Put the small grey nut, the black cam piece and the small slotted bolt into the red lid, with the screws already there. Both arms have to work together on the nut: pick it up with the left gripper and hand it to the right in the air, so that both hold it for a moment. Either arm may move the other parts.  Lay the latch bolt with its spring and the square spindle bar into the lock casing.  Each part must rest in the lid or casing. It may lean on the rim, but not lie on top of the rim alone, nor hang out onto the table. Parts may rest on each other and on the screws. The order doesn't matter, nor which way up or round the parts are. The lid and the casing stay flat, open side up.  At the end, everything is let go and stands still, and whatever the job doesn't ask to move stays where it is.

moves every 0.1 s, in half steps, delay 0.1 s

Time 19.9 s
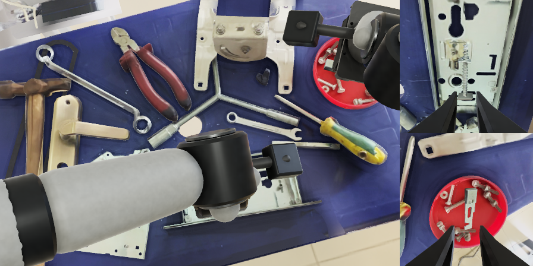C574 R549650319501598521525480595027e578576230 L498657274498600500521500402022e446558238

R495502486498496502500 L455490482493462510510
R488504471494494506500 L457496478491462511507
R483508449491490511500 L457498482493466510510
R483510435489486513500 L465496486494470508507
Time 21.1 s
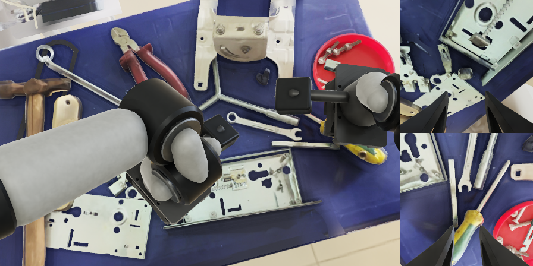C574 R540653294482598505508497600027e591574220 L479654268484598487568501427039e444556237

R491522484496496504500 L502504500498494498500
R493518486 L510500503500496496500
R496514492 L508504496
R496514496 L506506496e524476501
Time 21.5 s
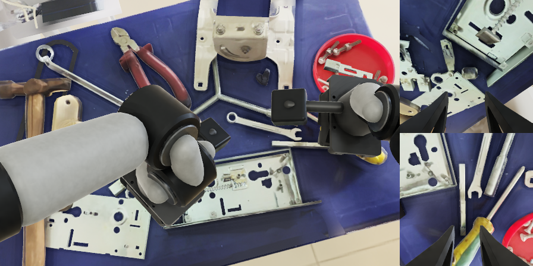C574 R538655292480598502506499600027e591575220 L477656268483598486569502428039e447554237

R496514498 L506508496e530472500
R498516498 L508502502
R496518500 L514502505
R494516502 L510506497
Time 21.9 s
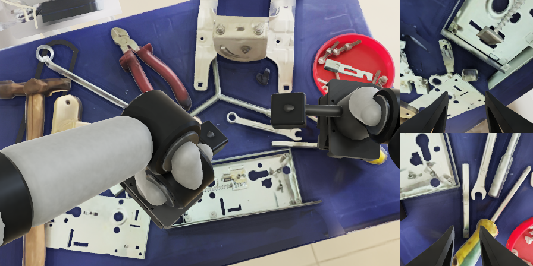C574 R538657291480598501506500600027e591576220 L477658267483598486570502428039e451551237

R496512504 L508504498e516486499
R498508504 L508502496e516486499
R500508506 L508498498
R502508504 L510496501
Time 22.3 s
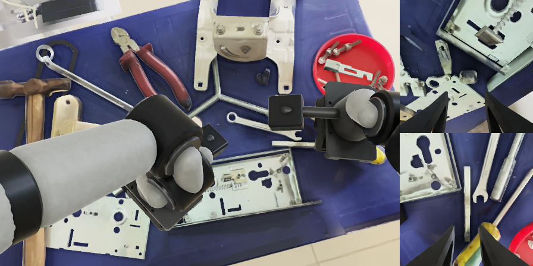C574 R537658291479598501506501600027e591577220 L477659267483597485570502428039e453550237

R502508504 L508498500
R500506504 L506500496
R502502504
hold
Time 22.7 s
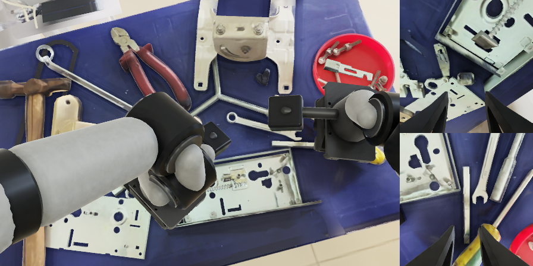C574 R537659291479598501506500600027e591577220 L478659267484598485570500429039e453550237

hold
hold
hold
hold
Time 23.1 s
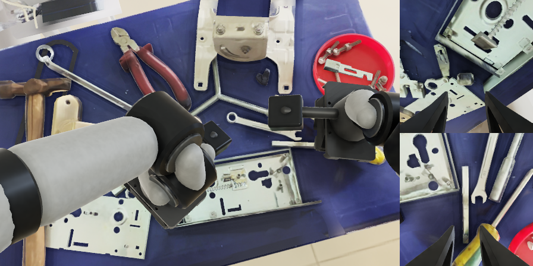C574 R537659291479598502506500600027e590578220 L478659267485598485570500429039e453550237

R498508498 L498506500
R496514498 L496514500500498500500
R492526496500500500495 L494524498500496500496
R492534496500500500495 L492534494e516508503
R492532496 L494532492e522506503
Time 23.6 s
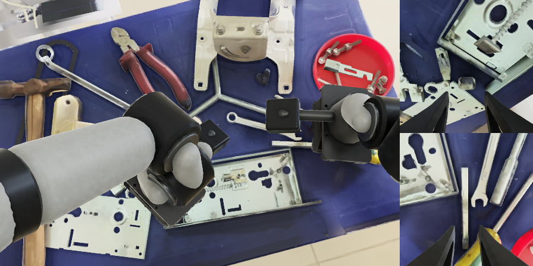C574 R537662291479598502506499600024e590579220 L478662267486598485572500431037e453551237

R492526496 L500522496
R494518500 L504512504
R496512500 L498514498
R498510500 L498512496
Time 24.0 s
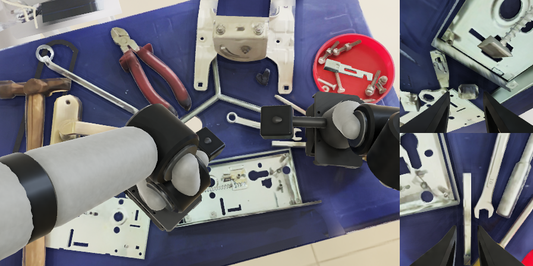C574 R535667291479598502506499600022e588582220 L476666266485598485572500431035e455552238

R500506500 L500508498e512498501
R498504500 L500506500e512496501
hold
R500500502498500500478 L500498504502500500464
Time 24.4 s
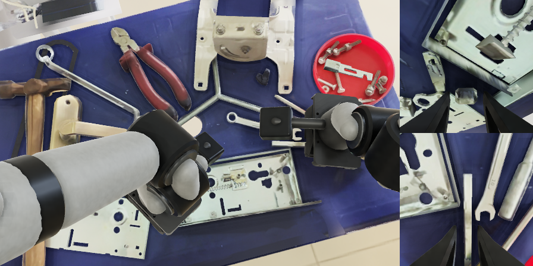C574 R535668291479598502506499600022e588583221 L476668265485598484572500430035e457553238

R500500502498500500478 L500498502502500500464
R500500500500500500491 L498500502500500502480
R500498500500500500494 L498500500500500502481
R500500500500500500494 L498500498500500500481
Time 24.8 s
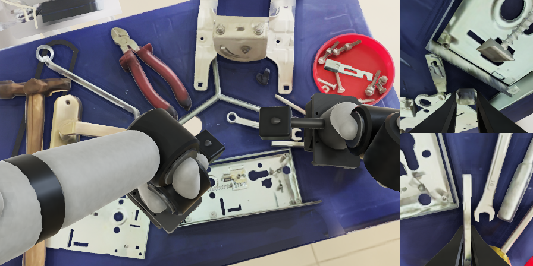C574 R535668291479598502506499600007e588583221 L477667266486598485572500431020e457553238

R500500500500500500494
R496488500 L500490500
R490478501 L500478502
R494458498 L502458504
R496442498 L502446506
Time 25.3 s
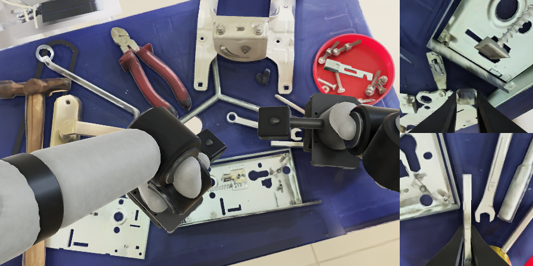C574 R534667290480598502505499600007e588582221 L477665266486598485572500430020e457551238

R502446502 L502452506
R504462498 L500464504
R500480492496502504494 L500482498
R498488492 L502492498
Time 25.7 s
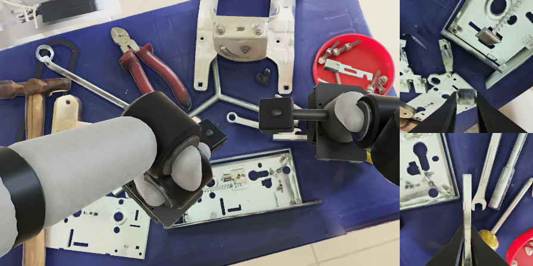C574 R535659291480598503505498600007e589578221 L477657267485598486572501430020e456545236

R496492494 L502498498
R496494496
R494494496
R494494496
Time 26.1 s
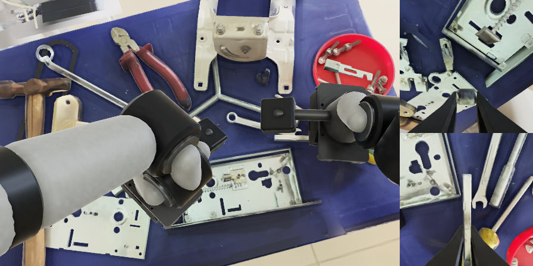C574 R535658291480598503505498600007e590578220 L477657267485598486572501430020e456545236

R496494498
R498494500
hold
hold
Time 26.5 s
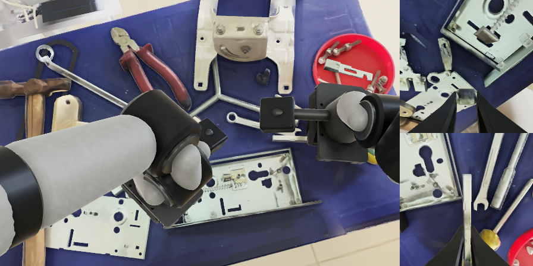C574 R534658290479598502505499600007e590577220 L477656267485598485572500430020e456545236

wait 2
L500496502500498496490
L500492504498496492490
L499482512495494482490
L495474518493490474490
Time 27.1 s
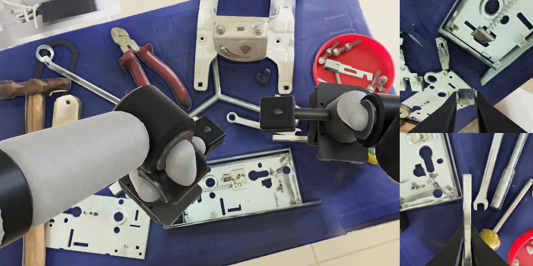C574 R534658290479598502505499600007e590577220 L478655267492598483574494432020e454544235

R489500491500498500494 L487468523493486472490
R481500481500494498494 L489468523492486470490
R462502466500488500494 L489472525493488472490
R449506453500486500494 L489474523493488474490
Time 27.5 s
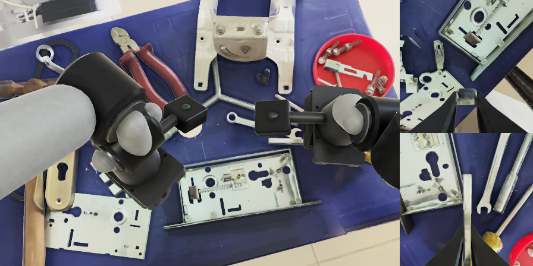C574 R533657289479598501504499600007e590577220 L479650269512596476576476439020e449541233

R456504458500488500494 L493482516495490480490
R456504462502488498494 L493484516497492482490
R452502462504486498494 L497482518497492480490
R442502457504482500494 L493482518495490480490
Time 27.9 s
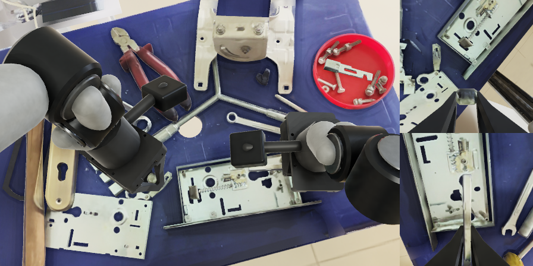C574 R525657280479598497497502600007e590577220 L478644272529592472575460447020e445540231

R446508465506484500493 L491482517493490476490
R459516474508488498494 L493480516493490474490
R467516482506490498494 L493486514495492482490
R480524493506494500494 L493488514495492482490
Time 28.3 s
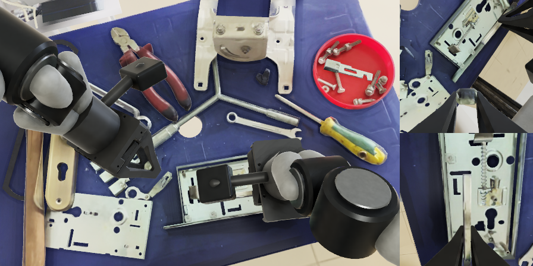C574 R514659270479598495486502599007e587579221 L478638276548582470570443456020e442541231

R490530503506496500493 L497486514495492480490
R494536498 L493488514495490482490
R498528500 L492496508497494490490
R496520504 L494496506497496490490
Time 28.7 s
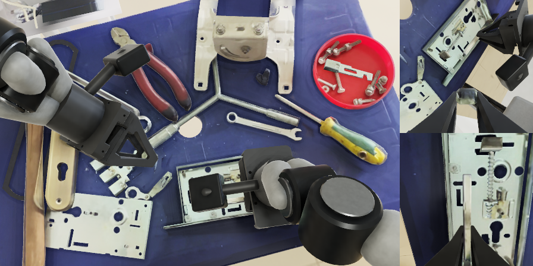C574 R512663269479598495485502599007e586581222 L478635278561574471564433463020e440542230

R498516508506496498493 L496492506497496488490
R498518506 L493494510499496490490
R498518504 L492498508500496492490
R498516506 L496498506498498492490
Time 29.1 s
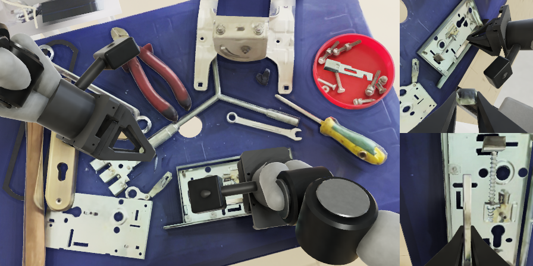C574 R512664269479598495484501599007e586582222 L478632279567568471560427467020e439543230

R500514504 L496500504
R500514504 L494500504500498496490
R500514504 L498498504498498492490
R500514506 L498498504498498494490
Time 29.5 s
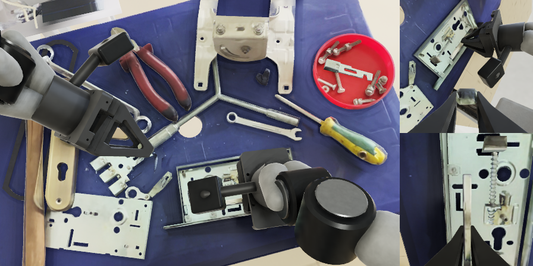C574 R512665269479598495484501599007e585583222 L478631280571564471556423469020e439544231

R500512506504498500514 L494506502
R498510504504498500511 L498506500
R500508506504498500509 L498506500
R500508506 L498506500e492506498
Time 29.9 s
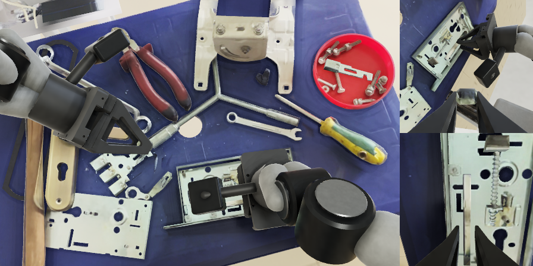C574 R512666269479598495484501599017e585583222 L477630281573562472555422470020e439544231

R500506504 L498506500e492506498
R500504502 L494506496
L494506496
hold
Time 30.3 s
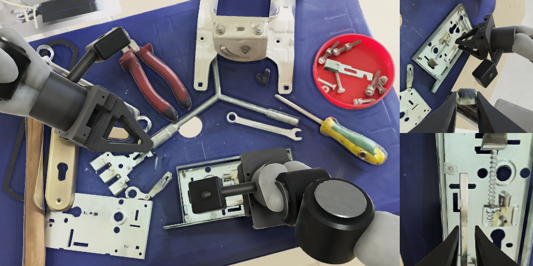C574 R512667270479598496483500599017e585583222 L477630281573562472555422470020e438545231

hold
hold
hold
hold
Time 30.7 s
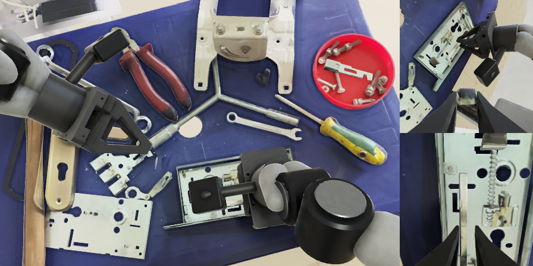C574 R512667270479598497483500599017e585583222 L477631281573563472555422470020e438545231

hold
R502488500
R504476500
R512450501500502502500
R518428503498502506500
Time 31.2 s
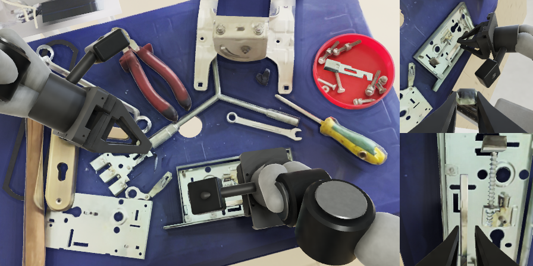C574 R512665269478598497482499598017e586583221 L477631281573563472555422470020e438545231

R516448503496504506500
R516460507497506516505
R510458499494504530505
R518456505494508536506
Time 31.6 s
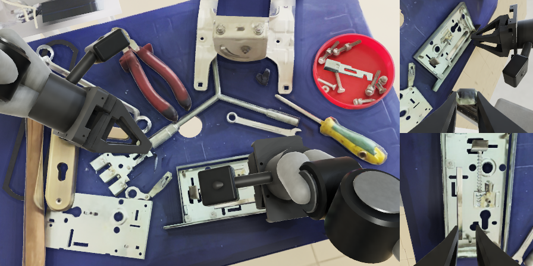C574 R514654272470595498484497599019e591578218 L477631281573563472555422470020e438545231

R520464505492510536500
R516466501492508538505
R514464503494506538500
R516462505494508538500 L506500500500498496490
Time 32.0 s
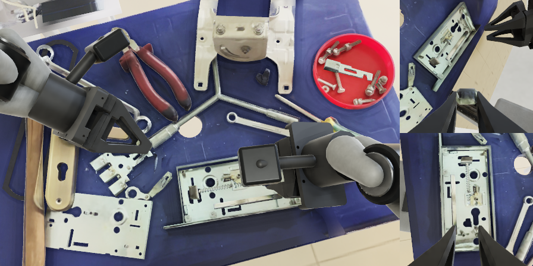C574 R517647275447585498489495599024e599578210 L477631281573563472555422470020e438545231

R514462505494508540500 L514500499498496492490
R516462507494508540505 L530498500495492480490
R520466509492508538505 L544494502493488472490
R521464511492508538506 L550492501490486466490
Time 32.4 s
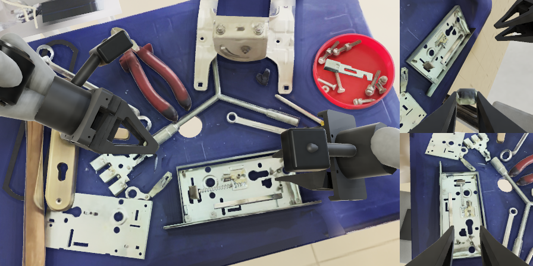C574 R519638277425567499494494600028e604579204 L480631281578557473551418474020e437547231

R518462509494508538500 L554490503488486465490
R518462509494508540500 L556490503488486465490
R518462509492506540500 L554492503490484464490
R521462511492506538500 L556492503490484464490
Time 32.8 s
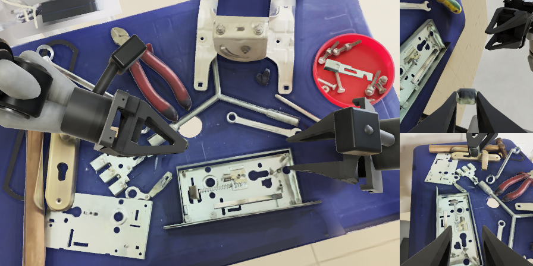C574 R522631279410544502500495600032e605582201 L490630281591536478533407485020e436553232

R517458511494506538500 L556492501490486464490
R501466510496506532500 L552492503490486466490
R488476507497504526500 L550490503490486466490
R484480505497500518500 L536492502493490476490
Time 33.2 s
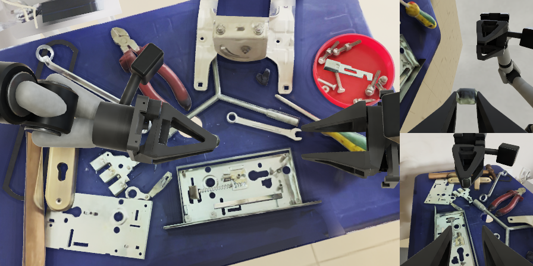C574 R524626281403524505505498600032e605586199 L500629282598514486513401494020e435560233

R482486507499500510500 L528492501495494482490
R478488507 L524490505497494484490
R476490505 L524488507499494482490
R480496503 L522492503497494484490
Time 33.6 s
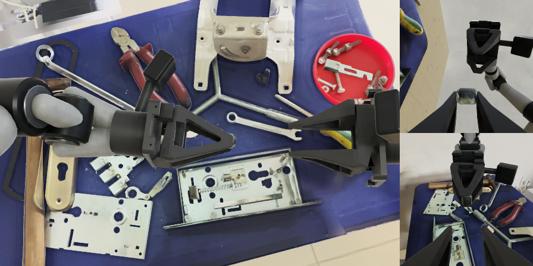C574 R521624282402518505505498600032e603590200 L505628282599503490503400498020e435564233

R482498499 L518492503497496488490
R484498499 L514492503499496490490
R488498501 L512490505500496492490e494514498
R488498501 L512492503498496492490
